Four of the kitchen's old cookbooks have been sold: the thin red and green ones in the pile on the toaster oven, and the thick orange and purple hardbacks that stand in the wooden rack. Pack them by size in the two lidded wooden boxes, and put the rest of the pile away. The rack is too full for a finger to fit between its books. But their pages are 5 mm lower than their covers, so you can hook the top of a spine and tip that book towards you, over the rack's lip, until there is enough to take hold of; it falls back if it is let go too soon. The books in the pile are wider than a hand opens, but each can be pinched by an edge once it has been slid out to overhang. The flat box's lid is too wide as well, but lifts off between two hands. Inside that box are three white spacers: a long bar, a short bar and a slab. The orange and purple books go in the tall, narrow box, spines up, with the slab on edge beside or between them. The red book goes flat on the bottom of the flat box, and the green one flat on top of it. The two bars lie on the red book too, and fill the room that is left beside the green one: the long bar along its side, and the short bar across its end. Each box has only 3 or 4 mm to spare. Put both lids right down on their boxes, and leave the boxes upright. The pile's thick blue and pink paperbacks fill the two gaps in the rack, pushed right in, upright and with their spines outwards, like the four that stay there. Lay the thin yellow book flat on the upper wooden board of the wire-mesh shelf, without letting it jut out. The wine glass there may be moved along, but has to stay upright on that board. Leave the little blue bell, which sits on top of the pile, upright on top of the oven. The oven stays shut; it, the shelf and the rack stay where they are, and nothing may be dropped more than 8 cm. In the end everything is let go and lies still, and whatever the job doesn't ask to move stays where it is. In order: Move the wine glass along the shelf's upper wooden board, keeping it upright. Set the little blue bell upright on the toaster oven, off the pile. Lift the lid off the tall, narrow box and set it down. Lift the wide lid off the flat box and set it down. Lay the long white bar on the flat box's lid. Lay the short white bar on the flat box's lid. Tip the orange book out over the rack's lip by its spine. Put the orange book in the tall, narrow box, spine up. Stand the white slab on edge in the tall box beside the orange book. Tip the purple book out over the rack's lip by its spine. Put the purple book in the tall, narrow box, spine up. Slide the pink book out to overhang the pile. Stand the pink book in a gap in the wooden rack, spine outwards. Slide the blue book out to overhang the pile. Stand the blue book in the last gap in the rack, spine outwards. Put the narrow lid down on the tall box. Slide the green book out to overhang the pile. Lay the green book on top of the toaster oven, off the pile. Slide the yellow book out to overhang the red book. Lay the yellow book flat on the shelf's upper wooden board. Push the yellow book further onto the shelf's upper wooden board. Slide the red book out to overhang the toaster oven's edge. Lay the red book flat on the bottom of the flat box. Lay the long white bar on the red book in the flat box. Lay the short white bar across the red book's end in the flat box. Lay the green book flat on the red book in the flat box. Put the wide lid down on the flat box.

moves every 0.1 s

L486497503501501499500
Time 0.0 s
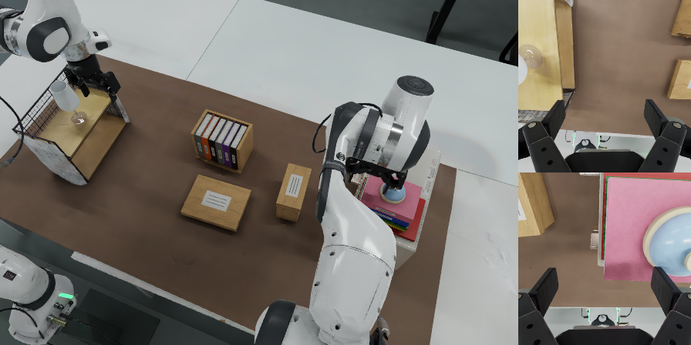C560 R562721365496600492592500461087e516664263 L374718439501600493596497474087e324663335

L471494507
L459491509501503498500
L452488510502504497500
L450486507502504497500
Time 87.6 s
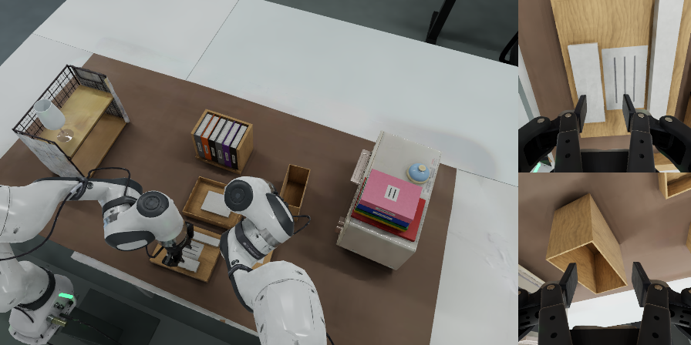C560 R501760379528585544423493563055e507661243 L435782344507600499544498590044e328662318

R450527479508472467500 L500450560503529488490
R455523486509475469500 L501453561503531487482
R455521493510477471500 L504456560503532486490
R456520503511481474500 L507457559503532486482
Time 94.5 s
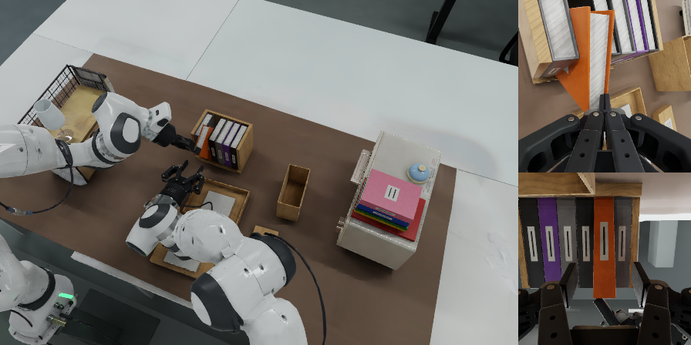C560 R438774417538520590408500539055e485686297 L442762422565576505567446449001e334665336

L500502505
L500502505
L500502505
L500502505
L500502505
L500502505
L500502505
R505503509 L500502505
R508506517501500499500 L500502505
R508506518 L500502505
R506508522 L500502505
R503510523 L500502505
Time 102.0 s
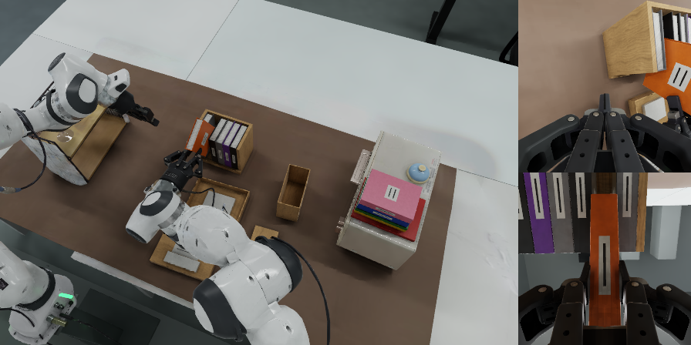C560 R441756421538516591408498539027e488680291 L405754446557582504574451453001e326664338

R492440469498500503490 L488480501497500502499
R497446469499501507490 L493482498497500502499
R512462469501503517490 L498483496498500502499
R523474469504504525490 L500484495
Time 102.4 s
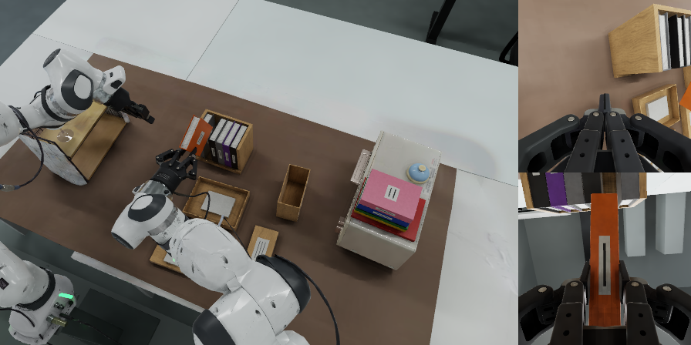C560 R441741411540518590410489542027e490671278 L402753447556583503574452454001e325664338

R533485469506506534490 L502484494
R540490469507507538490 L502484494
R542490468508507540490 L502484494
R541488467509507541490 L502484494
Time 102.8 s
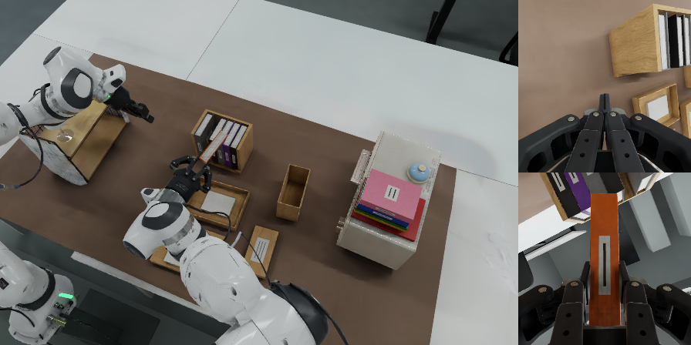C560 R454739401540524588425453547027e495665264 L402752447555584503575453454001e325664338

R540486466510507542490 L502488494
R539484465510507542490 L501492494
R538482465510507542490 L500497495
R537481465510507541490 L499500497
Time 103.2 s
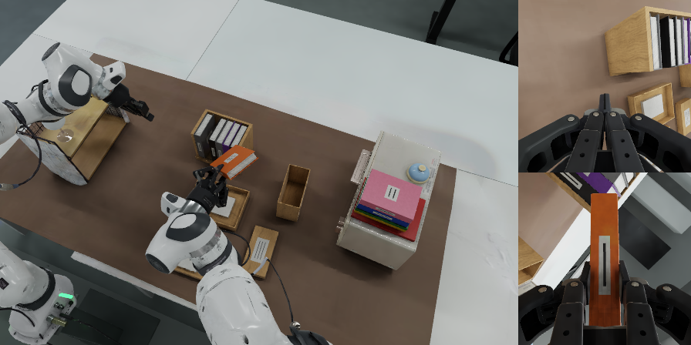C560 R468739390536531588456423546027e499662246 L403749446555584502575452454001e325664337

R536479466511507541490 L498502498
R535478466511507541490 L498503498
R535477467512507541490 L498503498
R534476468512507541490 L498502499
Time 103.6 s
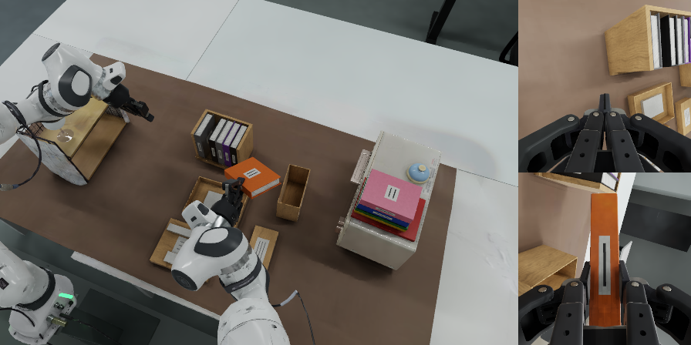C560 R480738380532536587492409541027e503662230 L403749446555584502575452455001e325664337

R534474470513507540490
R534473472513507539490
R533474479511509537490
R532474485509510536490
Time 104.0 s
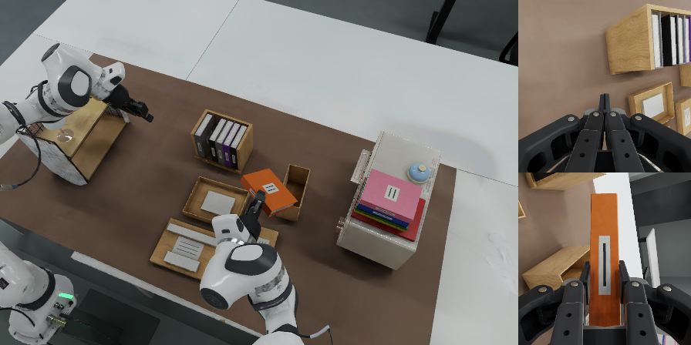C560 R494738368526540588540413528027e508666214 L402749446555584502575452455001e324664337

R529475495507512535490
R528476503505514534490
R526479513502516533490
R525481521500518533490
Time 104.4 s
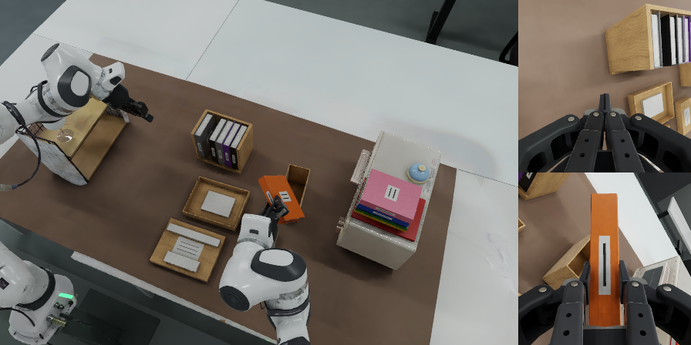C560 R504738365526548584573433516027e511668209 L402749446555584502575452455001e324664336

R523483532497519531490
R521486542494520530490
R519489555490520528490
R517493567486520527490
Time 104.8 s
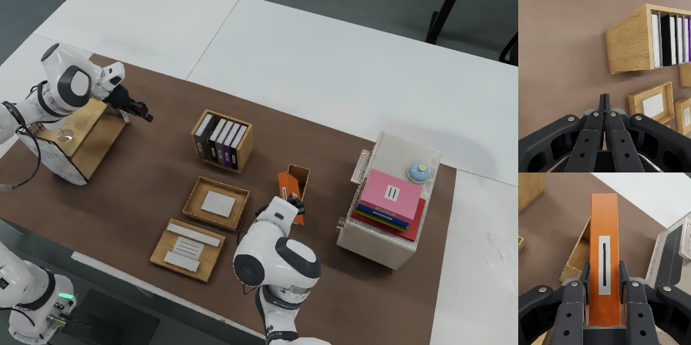C560 R513739368527563573593463498027e513666214 L402749446555584502575452455001e324664336

R514496575484520526490
R512498581483520526490
R510497578486517522490
R509495574489514518490
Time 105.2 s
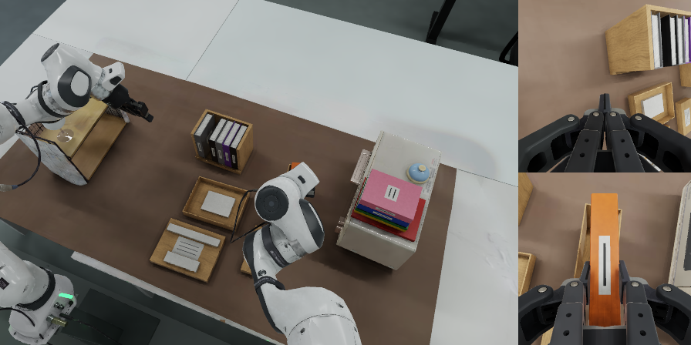C560 R517743380519583553597491480027e517662232 L402749446555584502575452455001e324664336

R507492564493510512490
R505489555495507508490
R503485546498504504490
R501483540500501502490
